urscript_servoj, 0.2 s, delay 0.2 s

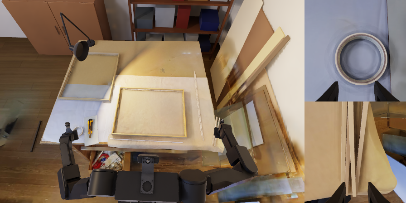R joints -36 61 51 -71 -76 -16 71, 400 -514 55, 0 -1 -100, -22 -98 1, 25. L joints 1 -41 21 76 39 -10 -58, 389 584 65, 55 14 -82, 26 -97 1, 39. Camera -96 -19 1330, 53 1 -85, 3 -100 1
servoj([-0.6274, 1.0659, 0.8985, -1.2426, -1.3251, -0.2840, 1.2400]) # right
rq_move(192) # right
servoj([0.0092, -0.7164, 0.3665, 1.3266, 0.6724, -0.1708, -1.0173]) # left
rq_move(155) # left

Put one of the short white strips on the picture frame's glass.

servoj([-0.6393, 1.0485, 0.9503, -1.2177, -1.3455, -0.2765, 1.2089]) # right
rq_move(193) # right
servoj([0.0584, -0.7663, 0.3543, 1.2532, 0.6898, -0.2004, -1.0503]) # left
rq_move(152) # left
